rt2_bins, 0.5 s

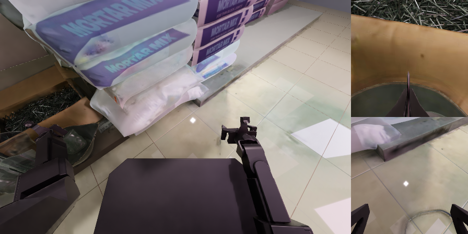R 453 -267 263, 85 -8 -52, -2 -99 13, 99. L 453 708 195, 45 69 -57, 84 -55 0, 2. Base. Camera 220 23 770, 50 0 -87, 0 -100 0

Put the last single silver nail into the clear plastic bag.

0 128 128 128 128 128 128 2 119 113 109 125 131 127 255 128 128 128
